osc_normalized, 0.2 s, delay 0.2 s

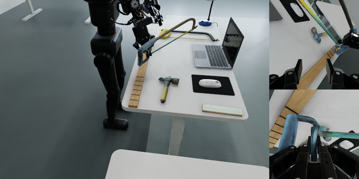R 312 -294 146, 38 -22 -90, 72 68 14, 14. L 332 15 206, 31 -84 -45, -55 -55 63, 46. Camera 434 -1277 703, -16 76 -63, 98 19 -2

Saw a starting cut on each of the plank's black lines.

[-0.111, -0.299, -0.045, -0.103, 0.039, -0.158, 1.00, -0.071, 0.199, -0.127, 0.142, -0.125, -0.199, -0.33]
